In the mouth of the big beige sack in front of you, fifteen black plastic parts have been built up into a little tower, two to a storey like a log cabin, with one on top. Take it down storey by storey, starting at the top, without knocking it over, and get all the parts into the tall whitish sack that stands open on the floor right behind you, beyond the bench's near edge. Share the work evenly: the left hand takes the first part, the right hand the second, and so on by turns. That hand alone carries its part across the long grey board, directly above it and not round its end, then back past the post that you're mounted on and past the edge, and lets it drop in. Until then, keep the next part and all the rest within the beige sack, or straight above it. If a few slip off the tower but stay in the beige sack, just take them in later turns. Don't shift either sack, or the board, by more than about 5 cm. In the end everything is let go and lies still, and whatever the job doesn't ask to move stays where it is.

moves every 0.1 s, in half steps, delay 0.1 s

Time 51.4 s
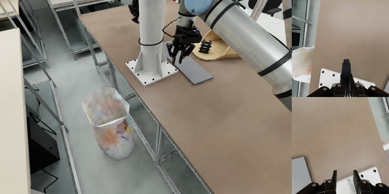C549 R536615405491599492402490484033 L480605508479597486574525563012

L473606376504484500490
L451640327504478499490
L425666281504474499490
L432634318502478498490
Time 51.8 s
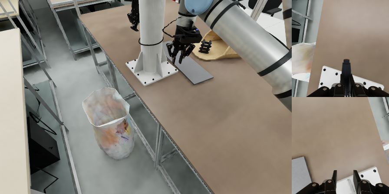C549 R536615405491599492402490484033 L477616495479597486570524567012

L405638291500474498490
L378636269500472498490
L395606311500476500490
L366606286498474500490
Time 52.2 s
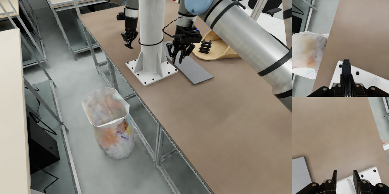C549 R536615405491599492402490484033 L467633470482597485563523574012

L397574342498480500490
L366574318498476500490
L339568303496474500490
L367552340498478500490
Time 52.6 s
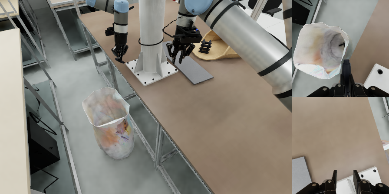C549 R536615405491599492402490484033 L452644448483597483555523580012

L349544334496476500490
L348532344496478500490
L353524357496478501490
L377514384496482501490
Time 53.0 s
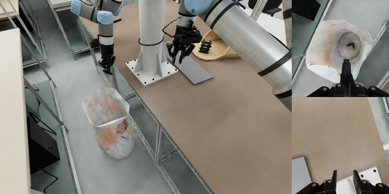C549 R536615405491599492402490484033 L434651428485597480547524585012

L415508419498488502490
L450504451498492500490
L475500473
L488500486
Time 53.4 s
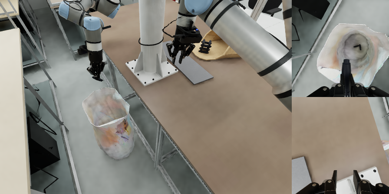C549 R536615405491599492402490484033 L423652417486597478542525587012

L495500491
L499500494
L500500496
hold
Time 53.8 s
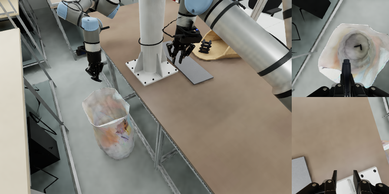C549 R536615405491599492402490484033 L421652416487597478542526587012

hold
hold
hold
L502498502500500500521
L500498502500500500521
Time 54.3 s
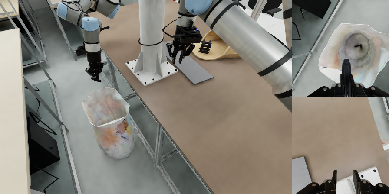C549 R536615405491599492402490484033 L421652416487597478542526587012

L500498502500500500521
L500498502500500500521
L500500502500500500514
hold
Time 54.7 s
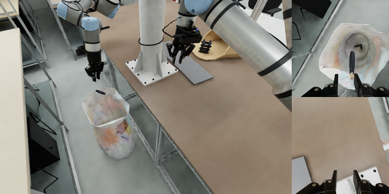C549 R536615405491599492402490484033 L422652416487597478542526587032

hold
hold
hold
hold
